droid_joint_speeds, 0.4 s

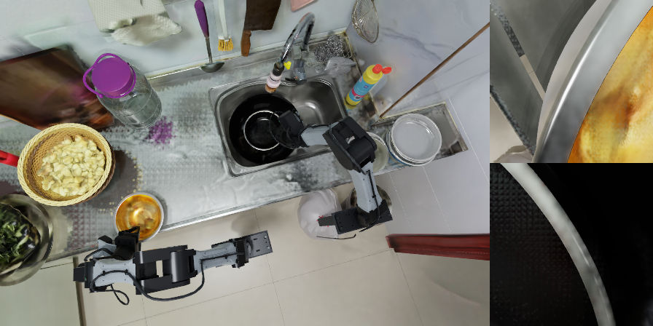R joints 23 134 67 1 -3 67, 408 -43 -104, 34 21 -92, -61 -69 -38, 46. L joints 83 122 87 -64 31 15, 130 576 50, 49 -19 -85, 80 -28 52, 63. Camera 56 207 1085, 23 -6 -97, -25 -97 0

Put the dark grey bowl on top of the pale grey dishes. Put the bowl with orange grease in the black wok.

[0.01, 0.09, 0.06, 0.02, 0.00, 0.01, 0.53, 0.00, 0.00, 0.00, 0.00, 0.00, 0.00, 0.35]
